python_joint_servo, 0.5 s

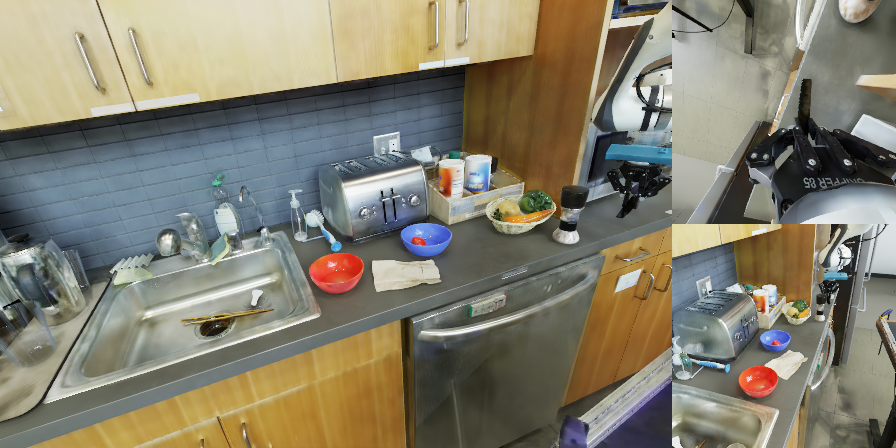R joints -35 30 -17 -116 13 147 18, 370 -480 64, 1 -3 -100, 98 18 0, 20. Camera -24 598 493, 83 -37 -42, -46 -88 -12
arm.servo_j([-0.614, 0.528, -0.299, -2.029, 0.235, 2.557, 0.314])
arm.gripper.move(0.020)

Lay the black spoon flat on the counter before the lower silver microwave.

arm.servo_j([-0.652, 0.694, -0.263, -1.867, 0.268, 2.545, 0.299])
arm.gripper.move(0.000)
